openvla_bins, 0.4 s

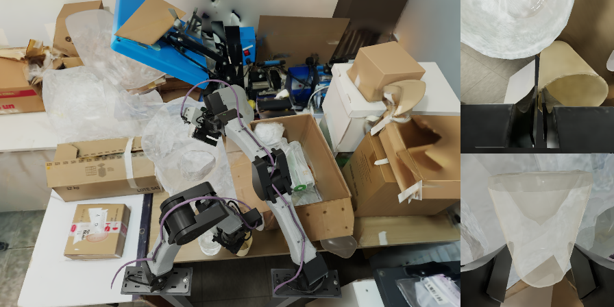R -81 -85 1133, -47 6 88, 27 -94 21, 73. L 19 347 1032, -10 49 87, 56 -70 45, 5. Camera 1149, 2 -55 -83

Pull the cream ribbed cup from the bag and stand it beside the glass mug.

128 129 128 127 128 129 95 128 128 128 128 129 128 0
